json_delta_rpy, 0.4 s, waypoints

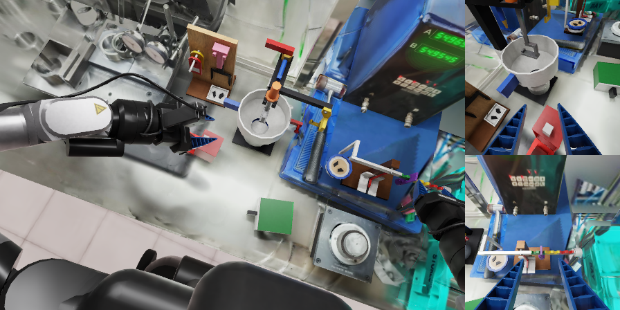R 386 -332 296, 70 0 -71, 1 -100 0, 49. L 392 137 178, 42 -73 -54, -89 -46 -7, 44. Camera 159 44 882, 26 3 -96, 33 -94 6

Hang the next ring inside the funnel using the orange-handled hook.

{"right": {"position": {"x": 0.0, "y": -0.1, "z": 0.0}}, "left": {"position": {"x": 78.9, "y": -73.0, "z": 126.2}, "rotation": {"roll": 7.3, "pitch": 7.5, "yaw": -25.3}, "grip": 0.44}}
